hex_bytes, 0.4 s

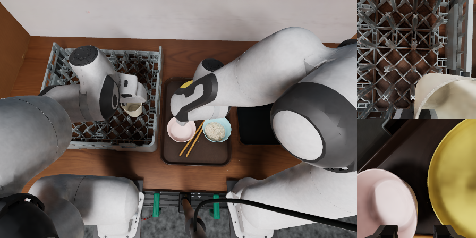R 59 820 303, -16 97 -19, 62 25 74, 31. L -202 706 304, 7 100 0, 100 -7 -1, 4. Camera 911, 0 95 32, 100 0 0

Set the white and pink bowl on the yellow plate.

7F97F89B38008008009868008017FC800800800FFF
